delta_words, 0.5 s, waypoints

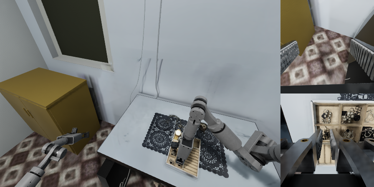R 189 623 292, 0 100 1, 43 -1 90, 13. L -423 750 541, 2 68 74, 100 -3 -1, 81. Base. Camera 683, 0 59 81, 100 1 0

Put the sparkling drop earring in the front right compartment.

R right 7 down 17 near 2 tipaway 0 close 2 L right 0 B500500500
